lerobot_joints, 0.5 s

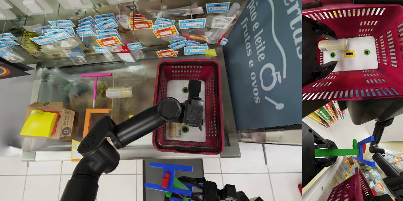R joints 36 -41 31 -99 -29 -31 49, 94 -21 138, 19 98 -2, 89 -18 -41, 29. L joints -58 5 -75 -73 134 36 90, 401 -69 111, 8 8 -99, -17 -98 -9, 87. Camera 296 -6 882, 24 12 -96, -1 -99 -13
{"right_j1.pos": 35.9, "right_j2.pos": -40.8, "right_j3.pos": 30.8, "right_j4.pos": -98.6, "right_j5.pos": -29.2, "right_j6.pos": -30.5, "right_j7.pos": 49.2, "right_grip.pos": 28, "left_j1.pos": -57.8, "left_j2.pos": 5.1, "left_j3.pos": -74.8, "left_j4.pos": -72.7, "left_j5.pos": 133.5, "left_j6.pos": 36.3, "left_j7.pos": 89.7, "left_grip.pos": 84}

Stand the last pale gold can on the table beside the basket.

{"right_j1.pos": 35.9, "right_j2.pos": -40.8, "right_j3.pos": 30.8, "right_j4.pos": -98.6, "right_j5.pos": -29.2, "right_j6.pos": -30.5, "right_j7.pos": 49.2, "right_grip.pos": 0, "left_j1.pos": -63.7, "left_j2.pos": 2.9, "left_j3.pos": -82.9, "left_j4.pos": -62.3, "left_j5.pos": 145.0, "left_j6.pos": 32.9, "left_j7.pos": 89.9, "left_grip.pos": 85}
